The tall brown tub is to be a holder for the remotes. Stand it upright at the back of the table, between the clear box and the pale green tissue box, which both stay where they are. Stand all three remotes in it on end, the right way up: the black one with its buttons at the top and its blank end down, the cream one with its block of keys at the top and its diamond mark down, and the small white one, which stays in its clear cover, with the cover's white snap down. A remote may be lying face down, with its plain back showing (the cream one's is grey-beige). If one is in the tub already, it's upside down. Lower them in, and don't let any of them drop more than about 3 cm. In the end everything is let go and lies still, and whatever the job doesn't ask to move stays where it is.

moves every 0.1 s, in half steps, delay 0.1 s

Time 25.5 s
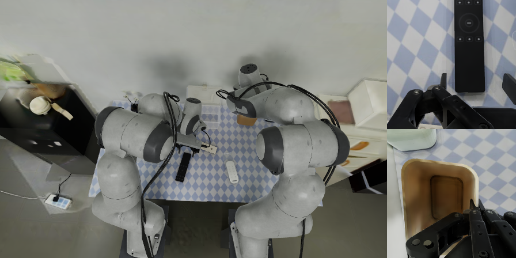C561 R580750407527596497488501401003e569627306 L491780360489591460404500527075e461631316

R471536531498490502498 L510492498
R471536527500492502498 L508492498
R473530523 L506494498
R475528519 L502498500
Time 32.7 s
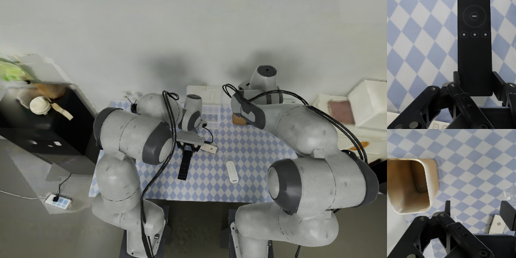C561 R570733392499600504480504402076e571619280 L495772358492588452401500515046e461630314

R499466474492522546500 L570436509472452503490
R497466472492522546500 L573442513470452505490
R499466470492520548500 L573446515468452505490
R503468468492520548500 L575452517468450505490
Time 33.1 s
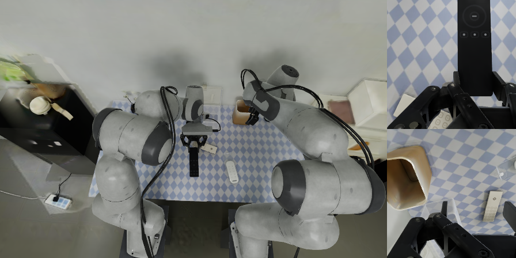C561 R569730389478597503469496405075e572619278 L503763358501582443400498495046e460630314

R510466465492520548500 L575456519466450506490
R516466463494518550500 L573456519466450506490
R524466459494518550500 L571456519464452506490
R530466457496518552500 L571456521464452506490
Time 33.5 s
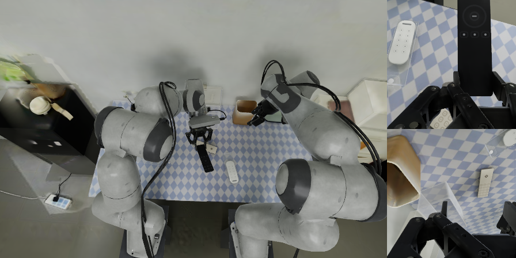C561 R571726385452587505459483410075e575619277 L513753359516573433405492470046e461631317

R534468454496518552500 L571456521464452506490
R534468452498518552500 L569456521464452506490
R530474453498518552500 L569458523464452506490
R526478455498518552500 L567460525464454506490
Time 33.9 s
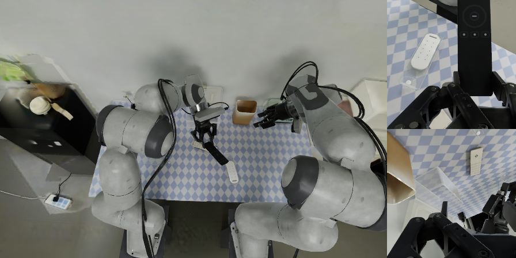C561 R576722380432572512455471415075e578619276 L522746359530563428415484450046e460633320

R522486457498518552500 L567466529464454506490
R518492459498518552500 L567470531462454506490
R514496463498518552500 L568478537462456506490
R512500463498520552500 L566484539460456506490
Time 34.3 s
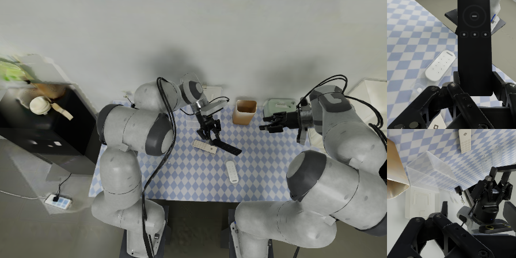C561 R580720375419555519455461420075e580619277 L530741361543554428427474437046e460634321

R510500465498520550500 L566492545460456506490
R511500467500518548500 L564496545460458506490
R507498474500512536500 L550500540468470503490
R505498478499508528500 L544500538472474503490
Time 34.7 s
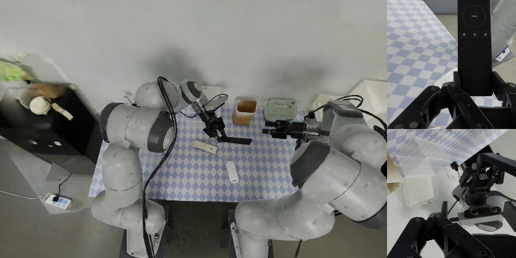C561 R582720371410532530456450425075e583620282 L539739365558543431444459428046e461637325

R501496482499506524500 L542500536474476501490
R499492484501506522500 L540498536476476501490
R499492484501504518500 L532500533480480501490
R501494484501502514500 L527502531482484501490
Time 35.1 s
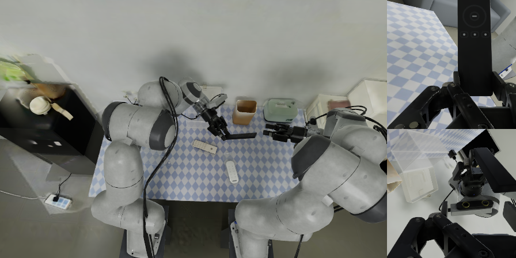C561 R582721370409525534458446427075e585621285 L543738367563538433451452427046e461638327

R501492486501502512500 L527504531484484501490
R501492486501500512500 L529504531484484501490
R499492486501500512500 L527504531486484501490
R499492486500500510500 L525506531486486501490
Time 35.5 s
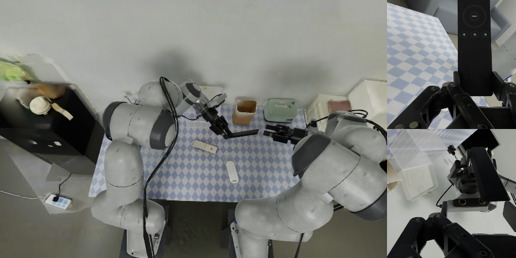C561 R582721369409522536458444428075e585621286 L546737368567535434456448427046e461639327

R499492488500500508500 L525508531488486501490
R499492488500498506500 L521510529490488500490
R499490488500498506500 L517510525494490500490
R500494490 L515510523494494500490
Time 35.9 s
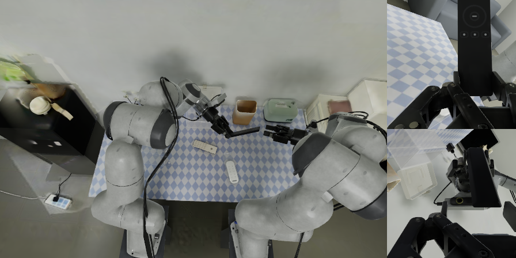C561 R582720369409520536459444428075e586622287 L547737369569532436459445428046e461640328

R500498492 L513510523496494500490
R500500494 L513510523496494500490
R498502496 L513510523496494500490
L513510519
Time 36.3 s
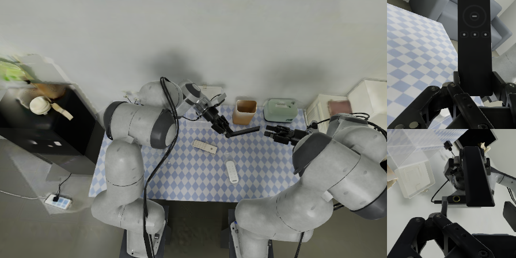C561 R582720368409518536460443428075e586622287 L548737370570532437460444427046e461640329

L509508514
L506504508
hold
hold
